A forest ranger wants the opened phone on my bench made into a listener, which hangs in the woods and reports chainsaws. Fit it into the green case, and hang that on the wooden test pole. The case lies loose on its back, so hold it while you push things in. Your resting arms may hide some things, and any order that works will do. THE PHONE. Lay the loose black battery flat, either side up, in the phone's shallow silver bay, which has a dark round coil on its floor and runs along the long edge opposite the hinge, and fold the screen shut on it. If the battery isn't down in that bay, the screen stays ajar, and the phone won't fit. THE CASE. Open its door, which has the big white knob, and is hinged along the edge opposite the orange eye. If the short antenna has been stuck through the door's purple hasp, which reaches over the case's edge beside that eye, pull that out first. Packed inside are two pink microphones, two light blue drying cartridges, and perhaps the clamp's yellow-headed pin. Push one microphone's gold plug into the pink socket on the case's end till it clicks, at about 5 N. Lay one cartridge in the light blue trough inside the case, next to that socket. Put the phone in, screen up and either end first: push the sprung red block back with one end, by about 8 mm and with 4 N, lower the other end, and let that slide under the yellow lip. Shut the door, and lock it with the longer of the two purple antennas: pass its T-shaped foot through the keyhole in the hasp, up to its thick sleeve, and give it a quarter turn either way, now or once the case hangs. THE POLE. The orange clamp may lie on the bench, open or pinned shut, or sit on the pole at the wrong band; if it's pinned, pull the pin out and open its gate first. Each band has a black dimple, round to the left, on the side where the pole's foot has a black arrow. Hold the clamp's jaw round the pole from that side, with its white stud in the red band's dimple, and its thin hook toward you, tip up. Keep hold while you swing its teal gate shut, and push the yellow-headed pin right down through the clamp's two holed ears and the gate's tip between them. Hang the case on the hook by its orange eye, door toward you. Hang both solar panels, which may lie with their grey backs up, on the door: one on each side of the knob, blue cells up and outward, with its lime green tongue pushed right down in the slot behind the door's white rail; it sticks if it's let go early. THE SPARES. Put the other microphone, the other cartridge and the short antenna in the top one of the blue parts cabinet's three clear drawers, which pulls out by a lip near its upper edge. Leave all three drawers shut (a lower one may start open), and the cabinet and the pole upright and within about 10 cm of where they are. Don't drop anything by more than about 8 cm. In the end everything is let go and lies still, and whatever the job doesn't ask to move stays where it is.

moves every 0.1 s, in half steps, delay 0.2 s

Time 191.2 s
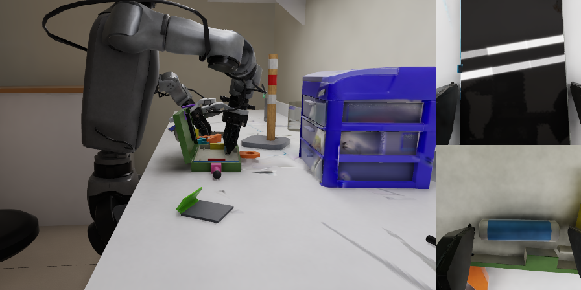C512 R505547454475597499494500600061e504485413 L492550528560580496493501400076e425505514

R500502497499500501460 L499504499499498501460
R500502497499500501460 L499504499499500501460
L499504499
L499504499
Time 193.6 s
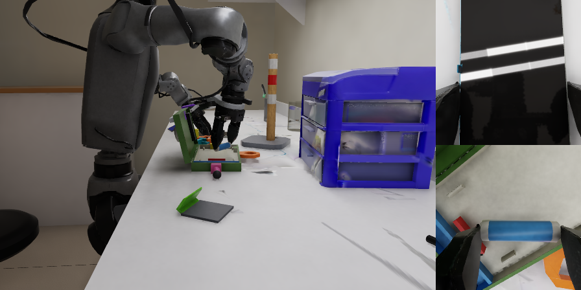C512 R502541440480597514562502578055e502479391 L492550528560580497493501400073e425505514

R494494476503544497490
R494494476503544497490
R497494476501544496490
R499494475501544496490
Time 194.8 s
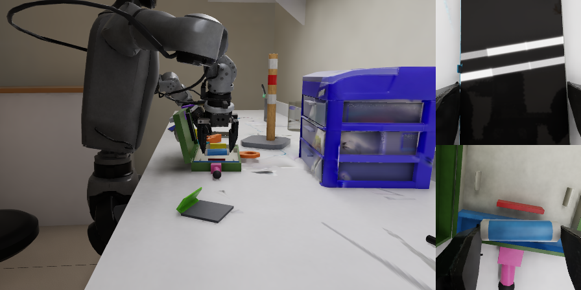C512 R498541426496597524599501513055e493484378 L492550528560580497493501400073e425505514

R504504493501512496490e495486493
R501512496501510499490
R497514497500508500490
R501506499
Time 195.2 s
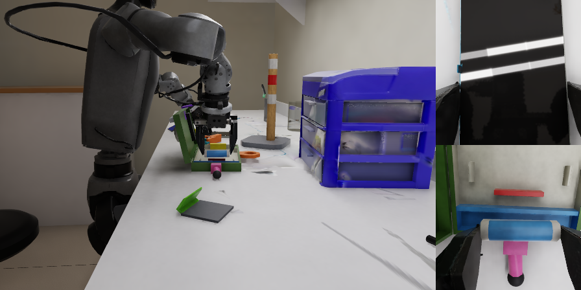C512 R499542423500597524600500502055e491484376 L492550528560580497493501400073e425505514

hold
hold
hold
hold
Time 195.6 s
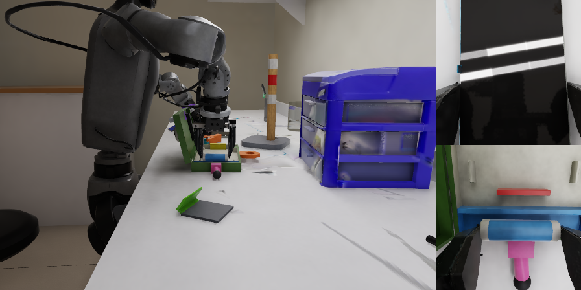C512 R498543423500597524600500499055e491485376 L492550528560580497493501400073e425505514

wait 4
R501506501
R500512500
R500518500
R501518499
R500518500
R499518499
R499514499501500501514e499496499
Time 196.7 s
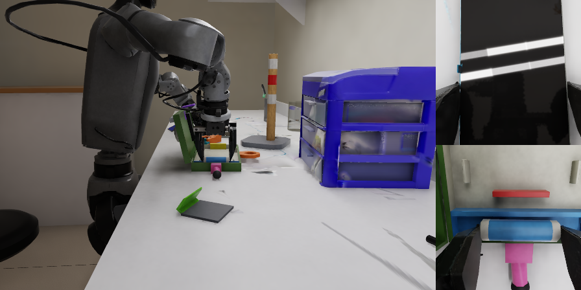C512 R499545423501597524600500499055e491486376 L492550528560580497493501400073e425505514

R499508501501500501512e501494499
R497504500500500500509
R497504500
R496502502
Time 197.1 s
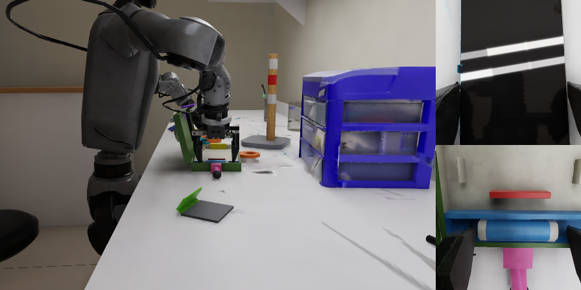C512 R499547423501597524600499499065e490486376 L492550528560580497493501400073e425505514

R494502500
hold
hold
hold
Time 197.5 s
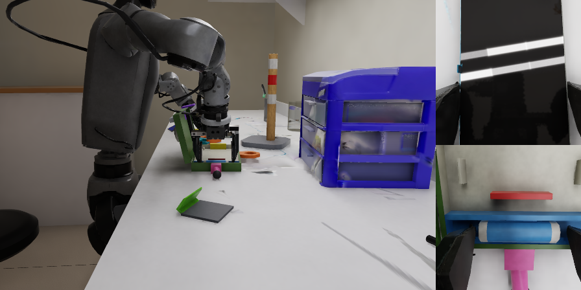C512 R499547423501597524600499499065e491485376 L492550528560580497493501400073e425505514

hold
R498474496 L500470500
R498446493 L500442500
R505450510516502501500 L518432473494512500490
R506472527530502503500 L545430449490528494490
R509488529530502503500 L543450452490528494490
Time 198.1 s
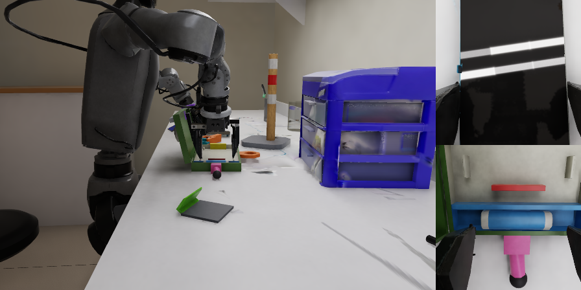C512 R499541422501597525600499498065e489482374 L489545527555583496494499400073e426502516

R517488532532502497500 L538458448487530496490
R522488530537502498500 L540458437486534498490
R520488523530502497500 L537464450489528498490
R524486521532502497473 L531468447487530499490
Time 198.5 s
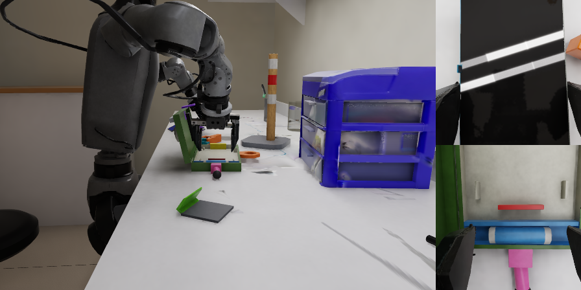C512 R498540426498590543600504496065e485481370 L496538518552583480476492403073e432498520

R525486517538502496473 L535464440486534501490
R523490510528502496484 L531468453490528496490
R526486507531500493500 L527474449489530498490
R526488501537502495500 L528472442490534499490
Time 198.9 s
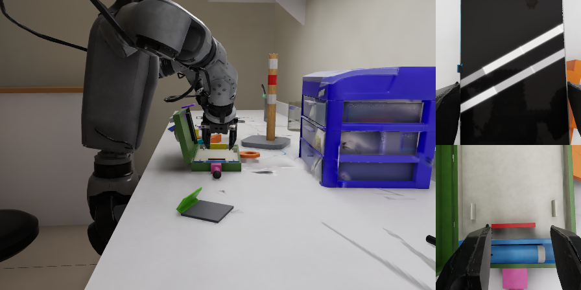C512 R501539429499580560600505495039e480481367 L500533509545582465459484410073e440493523

R526490489544502496500 L537462428489544498490
R530486481545500492500 L527472428489546501490
R522492461545500489500 L520482429490546502490
R514496445546498487500 L517486432494546500490
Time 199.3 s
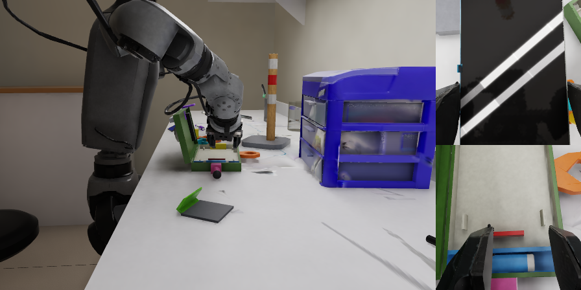C512 R504539428499564577600508494039e475484365 L505529498534580451440478423073e448490523

R489504440536496487500 L515490438499542499490
R472508438526494483500 L511494446500536497490
R458510439519494485500 L512494454501532496490
R474506460512496487500 L511492443502538491490
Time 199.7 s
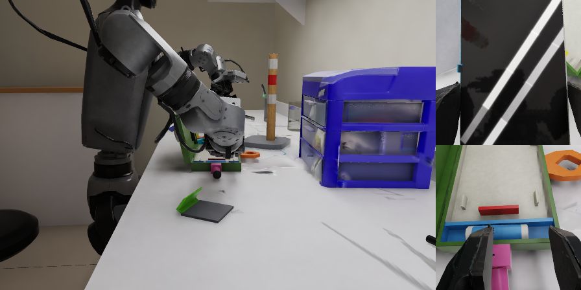C512 R501541418501546589600504497039e470488364 L506528488519580442425474440073e458490522

R492500479505498491500 L510492434505544488490
R501496493 L504500426509548487490
L500504425510548485490
L496508424515546484490
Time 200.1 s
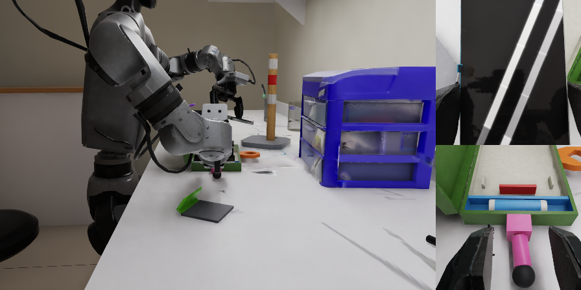C512 R498542414501540591600499499039e467491363 L506529477506581441412476458073e465492519

L493510424517544481490
L492512428519540479490
L492512437516534479490
L497508446513528479490
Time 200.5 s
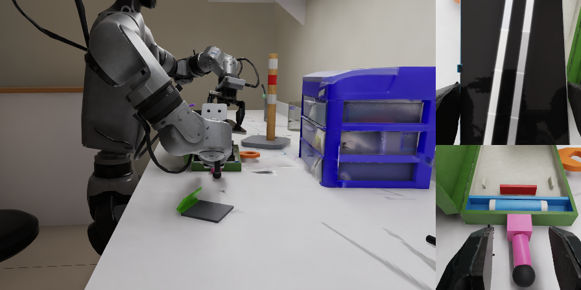C512 R498541414501540592600499499039e467491363 L504533466497585447404483478073e473494515

L499502456512522481490
L502498462510518482490
L504496469507516483490
L507494471505514486490
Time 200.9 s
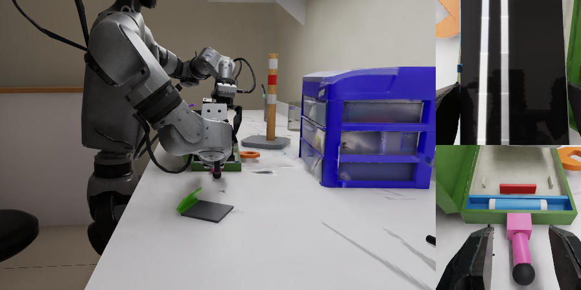C512 R498541413502540591600499499039e467491363 L501536457496590456401491492073e479496509

L509492475503512484490
L510490474502510486490
L509490475502510486490
L510488474502512486490
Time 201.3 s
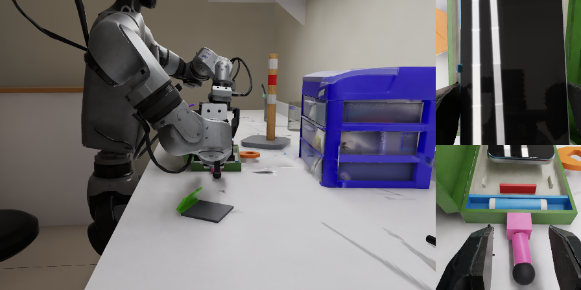C512 R498541413502540591600499499039e467491363 L499538454495591460400493496073e481496506

L511488478502510486490
L512486484499508489490
L512486487498506490490
L513484488498506490490
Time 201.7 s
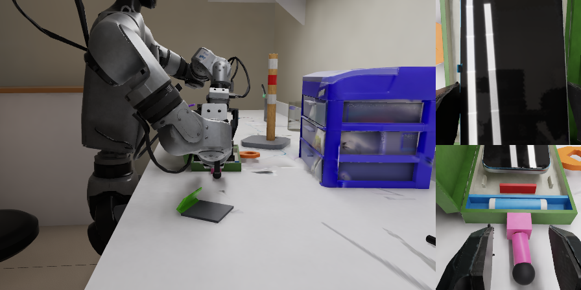C512 R498541413502540591600499499039e467491363 L498539452496593462400495499073e483497503

L513484488498506490490
L513482488497506489490
L515482486497506489490
L511486488497506492490
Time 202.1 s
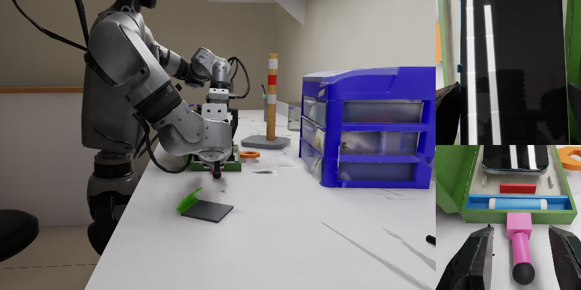C512 R498541413502540591600499499039e467491363 L498539452496593463400496499073e483496503

L508490494497504495490
L505496497
L504498498
hold
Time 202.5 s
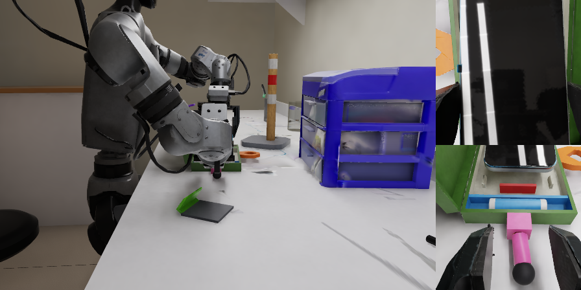C512 R498541413502540591600499499039e467491363 L500537451499592462400500502073e484496503

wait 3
R501512514 L496512504
R503526527 L495524509503498500490
R502534531 L493530507
R499536526 L492530503
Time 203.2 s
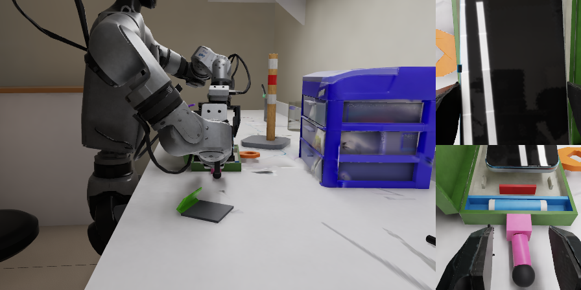C512 R498542414502540592600498499039e467492364 L500538451500592461400500501073e484496503

R498530517 L494526500
R496524513 L496522499
R496514507 L496514499
R498506506 L493510499
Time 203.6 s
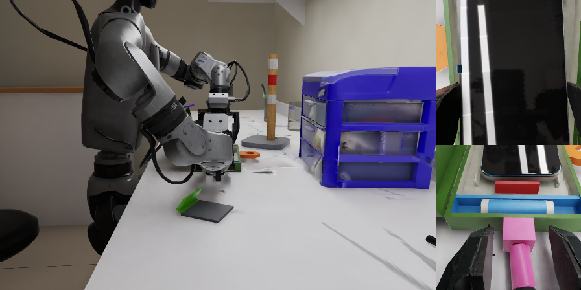C512 R499548419502540592600499498039e468496366 L500542452501593462400501501073e482498503

R497502503 L492510500
R497502503 L492508500
R497502503499498501461 L490508502
R499502504499498501461 L490508502
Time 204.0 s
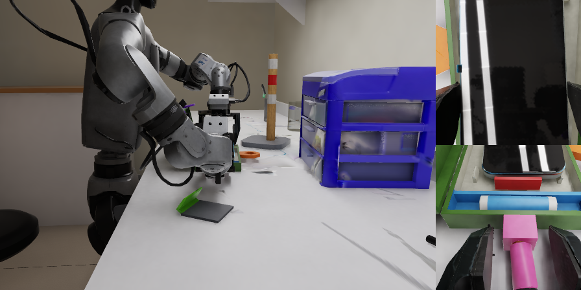C512 R499548419502541591600499498039e468497366 L500542451501593462400502501073e482498503

R497502503500498500476 L493506502
R497502503500500500479 L493504502
R499500504500500500479 L494504500
R500500503500500500479 L496502502
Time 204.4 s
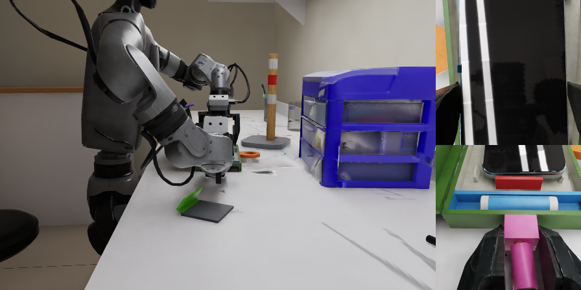C512 R499548419502541591600499499022e468497366 L500543451501593462400502501073e482499503

L497502492496502502490
L496502483494502500490
L499502486
L508498485494500498490
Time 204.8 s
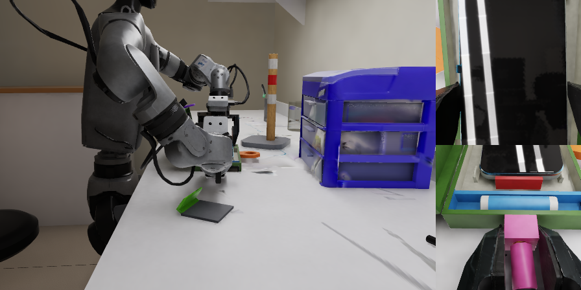C512 R499548419502541591600499499022e468497366 L499544451499592462400500501073e482499503

L505498480493502499490
L504496477491502498490
L504496474490502496490
L504494471490502496490
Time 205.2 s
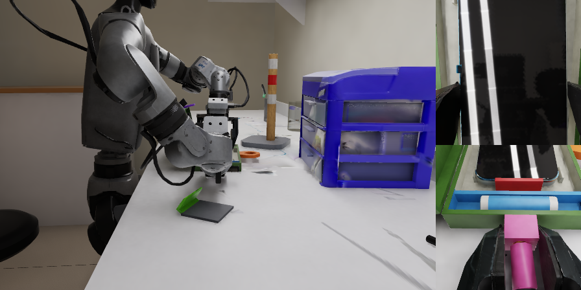C512 R499548419502541591600499499022e468497366 L499545450499592462400498500073e482500503

L504494471490504496490
L504492477493504496490
L505492483493504496490
L505490483494504495490
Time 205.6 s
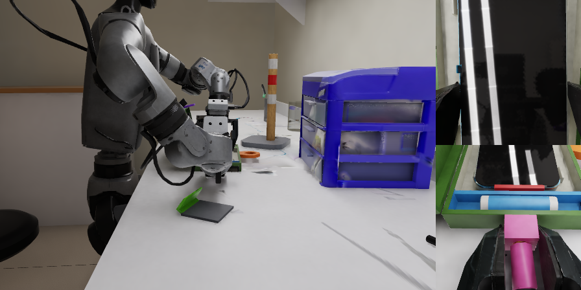C512 R499548419502541591600499499022e468497366 L499545449498592460400498499073e482502502

L505490483494504495490
L505490483494504495490
L505490483493506496490
L505490483493504496490
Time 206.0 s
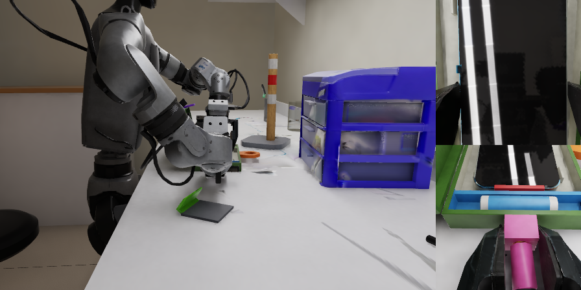C512 R499548419502541591600499499022e468497366 L499546449498592460400498499073e482502501

L505490483494504495490
L505490483493504493490
L505490483493506493490
L505490483493506493490e506492500
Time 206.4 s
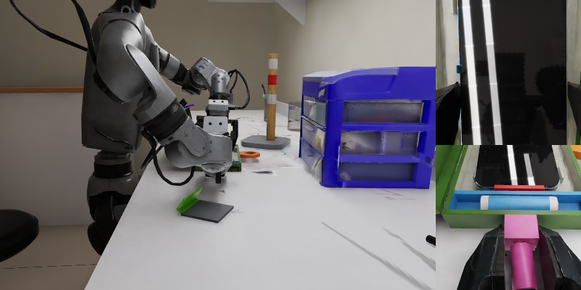C512 R499548419502541591600499499022e468497366 L499546449498592460400497498073e482502501

L505490483494506495490
L505488483494506495490
L505490483493504496490
L505490483493504496490
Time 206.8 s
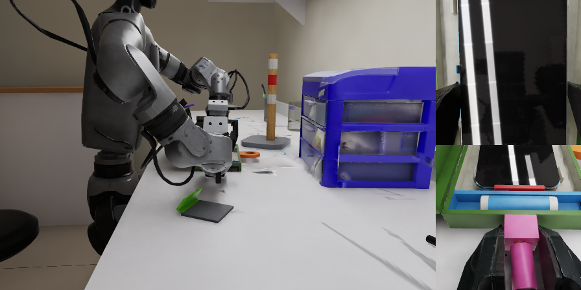C512 R499548419502541591600499499022e468497366 L499546449499592460400498499073e482501502

L505488483494504495490
L506492484488506495490
L509494484484506494490
L507498483480506493490
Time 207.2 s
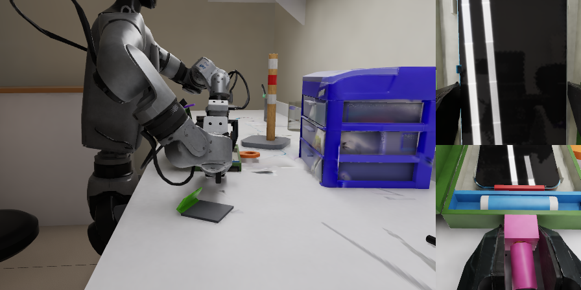C512 R499548419502541591600499499022e468497366 L499546449498592460400498499073e481501502

L507498483478506491490
L506498484477506493490
L506498484477508493490
L505496486483506495490
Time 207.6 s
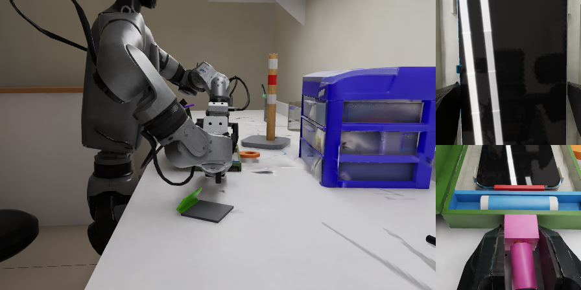C512 R499548419502541591600499499022e468497366 L499548448499588452400499500073e478503505

L503492484488504495490
L504492487493504496490
L504492487494504495490
L504492487494504495490
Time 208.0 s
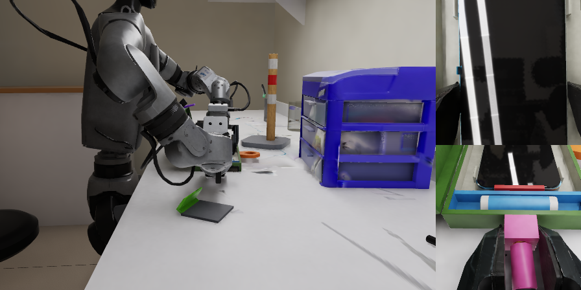C512 R499548419502541591600499499022e468497366 L499548448499585447400500501073e476503507

L504492487494502495490
L504492487494502495490
L502492486494502495490
L502492486496504496490
L502492486496504496490
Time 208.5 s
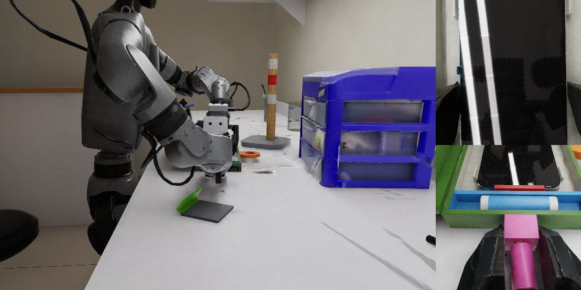C512 R499548419502541591600499499022e468497366 L499548448499585447400500501073e476503507

L502492486496504496490
L502492486496504496490
L504492487496504496490
L502494491496502496490
L501496496
L501496501497502497490
L502498504499500499490
L500500506
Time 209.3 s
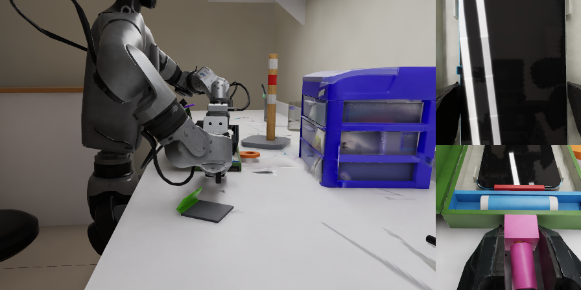C512 R499548419502541591600499499022e468497366 L499548448500585447400500501073e476503507

L499500504500500500490
hold
hold
L500500500500500500514
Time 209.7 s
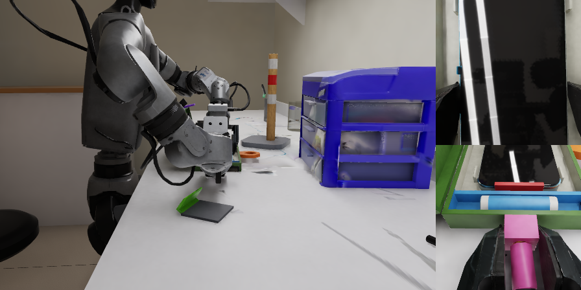C512 R499548419502541591600499499022e468497366 L499548449500585447400500501073e475503508

L500500500500500500506
hold
L500502503
L500502503
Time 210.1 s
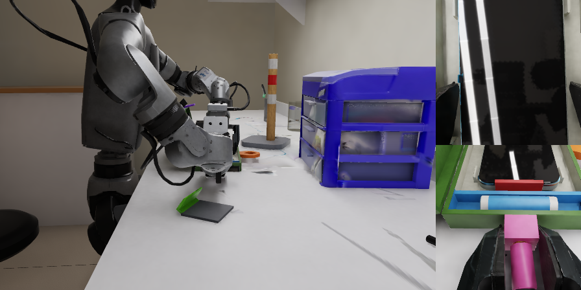C512 R499548419502541591600499499022e468497366 L499548449500584446400501502077e475503508

L500502503
L500500503
hold
hold
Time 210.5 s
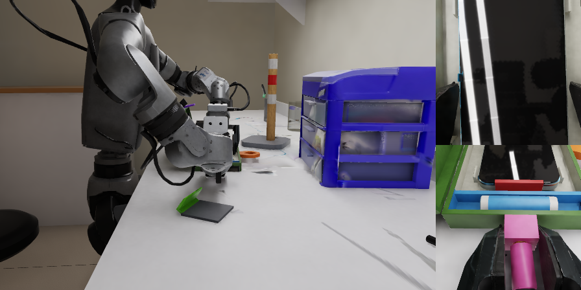C512 R499548419502541591600499499022e468497366 L499548449500585447400501501077e475503508

hold
L500484503
L500468503
L502454504
L500452503
L509432514497498516500
L517410523492498530500
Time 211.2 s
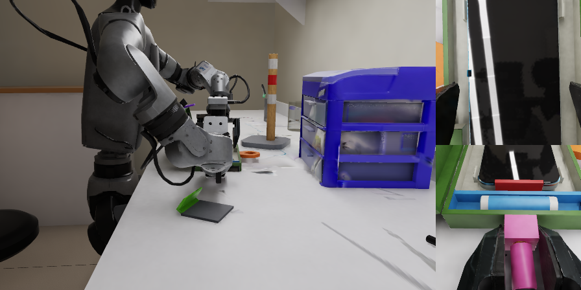C512 R499548419502541591600499499022e468497366 L500543450501585447400501501077e477500509

L518404546484494539500
L512412562478494539500
L500436569472496529478
L493456571468498517478
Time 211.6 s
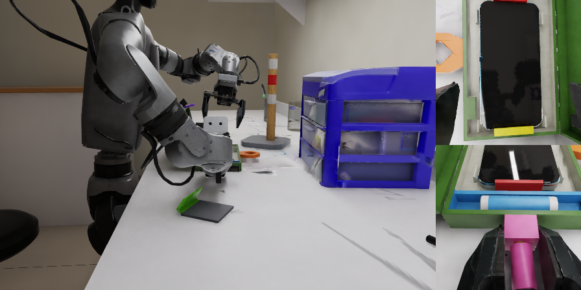C512 R499548419502541591600499499022e468497366 L502527457485580442402481499077e477492512

L487472563469498510489
L479484556466498499500
L469496556461496489500
L461504540458496481500
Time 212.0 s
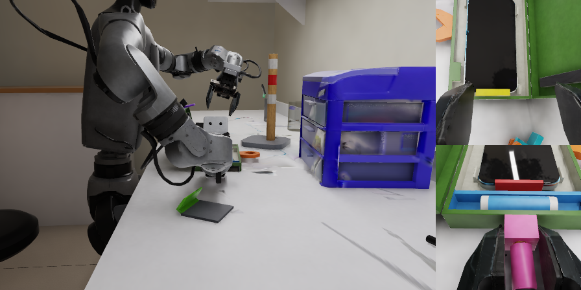C512 R499548419502541591600499499022e468497366 L499523468479569430404471501056e468490518

L463502523457496473500
L483494507472498475500
L487494499476496476500
L483500495477496477500e469486505
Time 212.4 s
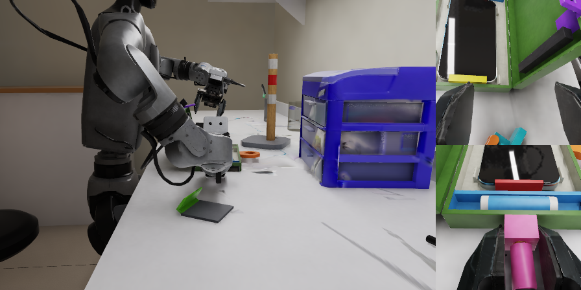C512 R499548419502541591600499499022e468497366 L490527475485552416403477503056e453490523

L474506496478494480500e468488503
L478502491479496481500
L482502490482496487500
L488498492488496487500
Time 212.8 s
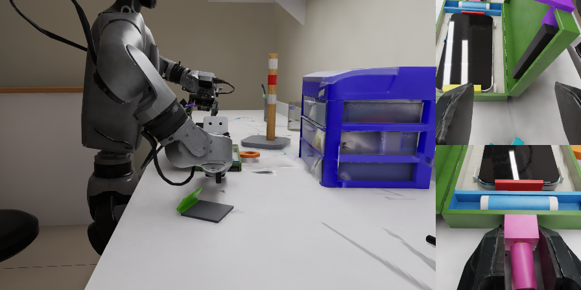C512 R499548419502541591600499499022e468497366 L485528474493541409401490503056e447489524

L490500494490496491500
L488502495491498492500
L488502495491498492500
L488504495493498493500
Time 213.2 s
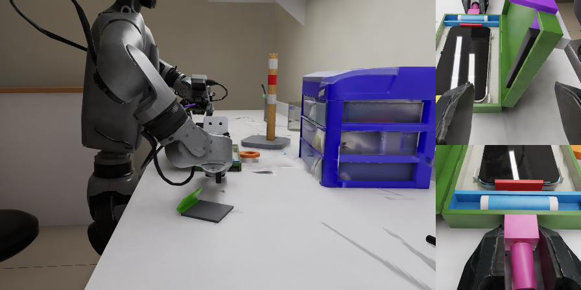C512 R499548419502541591600499499022e468497366 L483528473497536407400496502056e444490524

L491504498496498496500
L497504500
L499504501
L500502503
